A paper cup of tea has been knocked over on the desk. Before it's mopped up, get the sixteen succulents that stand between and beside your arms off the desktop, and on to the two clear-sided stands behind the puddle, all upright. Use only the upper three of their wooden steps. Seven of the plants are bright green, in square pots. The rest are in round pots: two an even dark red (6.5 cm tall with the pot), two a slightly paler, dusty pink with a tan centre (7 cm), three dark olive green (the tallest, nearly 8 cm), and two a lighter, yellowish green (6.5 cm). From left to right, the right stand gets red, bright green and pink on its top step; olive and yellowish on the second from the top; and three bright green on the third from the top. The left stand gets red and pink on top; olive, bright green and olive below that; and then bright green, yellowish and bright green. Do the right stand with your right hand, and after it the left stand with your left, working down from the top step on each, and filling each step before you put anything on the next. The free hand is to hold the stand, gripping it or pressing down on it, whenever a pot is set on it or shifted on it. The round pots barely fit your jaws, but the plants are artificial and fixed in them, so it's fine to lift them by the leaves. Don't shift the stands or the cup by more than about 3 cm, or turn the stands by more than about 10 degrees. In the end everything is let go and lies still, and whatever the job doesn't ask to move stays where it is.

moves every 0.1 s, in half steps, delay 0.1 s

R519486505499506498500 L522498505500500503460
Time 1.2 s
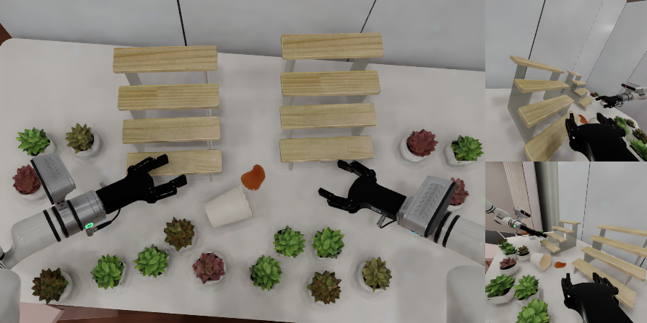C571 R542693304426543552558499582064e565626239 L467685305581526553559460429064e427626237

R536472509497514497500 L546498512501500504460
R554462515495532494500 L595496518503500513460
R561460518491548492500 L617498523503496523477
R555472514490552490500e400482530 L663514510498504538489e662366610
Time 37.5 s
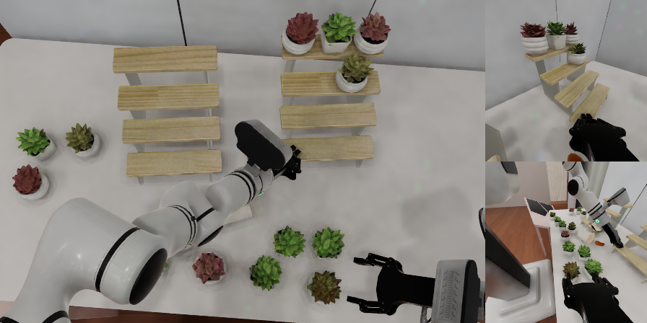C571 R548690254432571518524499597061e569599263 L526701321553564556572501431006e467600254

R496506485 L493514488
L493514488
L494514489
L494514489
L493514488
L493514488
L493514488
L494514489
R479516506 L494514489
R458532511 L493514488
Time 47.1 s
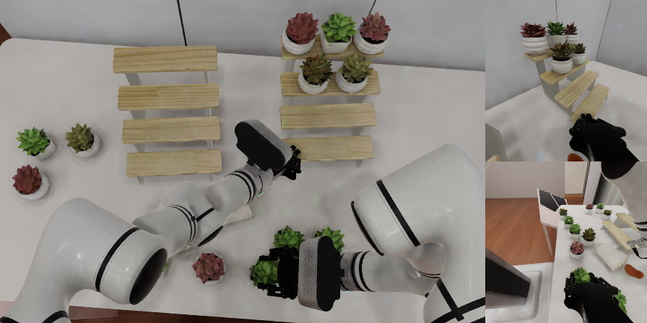C571 R509700259436577504507500600043e534591265 L526701321553564556572501431006e467600254

L493514488
L494514489
L494514489
L493514488
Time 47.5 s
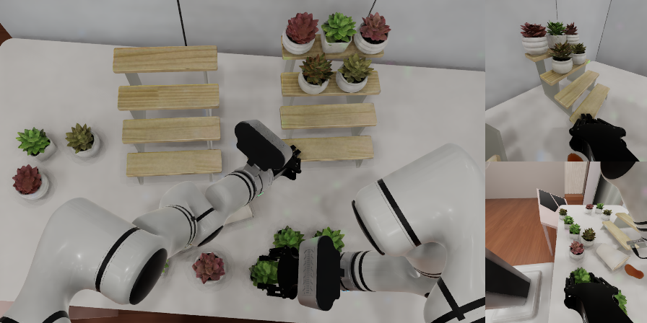C571 R509700259436576504507500600043e534591265 L526701321553564556572501431006e467600254

R500474500 L493514488
R500448500 L493514488
R500410513501504502490 L494514489
R504386520503508500490 L494514489
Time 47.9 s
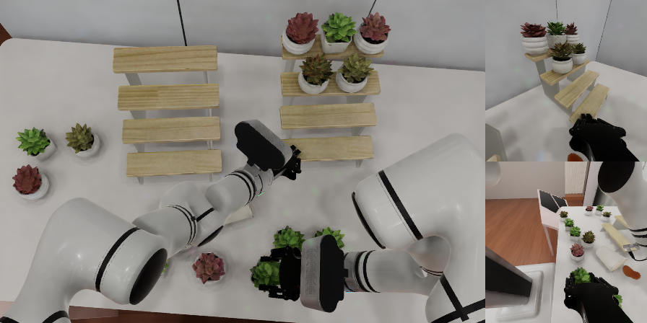C571 R509693258436577504507501600043e534585266 L526701321553564556572501431006e467600254

R518394547504514502490 L493514488
R533410566504520502490 L493514488
R552432589503530500490 L493514488
R561446603501538502490 L494514489
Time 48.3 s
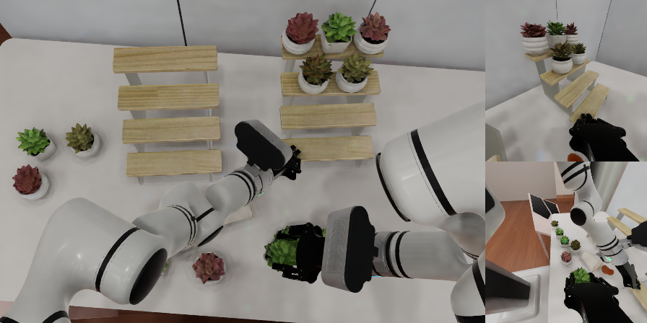C571 R515674268438577512520501598043e534569268 L526701321553564556572501431006e467600254

R565462615504548502490 L494514489
R564472613503556500490 L493514488
R555484612503560500490 L493514488
R545488613503558500490 L493514488
